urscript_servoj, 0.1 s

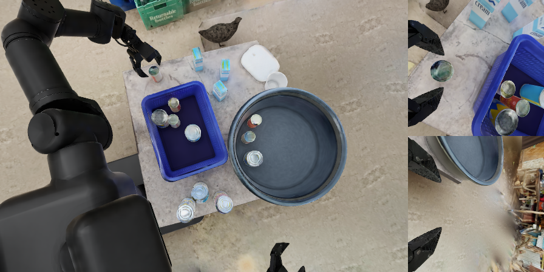R joints 7 -8 -19 -116 12 46 41, 482 -348 205, 78 19 -59, 25 -97 1, 95. L joints 68 73 18 -75 21 -18 -38, 150 568 86, 17 -30 -94, -86 -50 0, 73. Camera 239 81 1113, 4 11 -99, 95 -30 1
servoj([0.1247, -0.1356, -0.3306, -2.0175, 0.2043, 0.8110, 0.7144]) # right
rq_move(0) # right
servoj([1.1831, 1.2787, 0.3200, -1.3113, 0.3640, -0.3176, -0.6601]) # left
rq_move(58) # left

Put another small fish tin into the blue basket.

servoj([1.1290, 1.2888, 0.2541, -1.2867, 0.3698, -0.3292, -0.6503]) # left
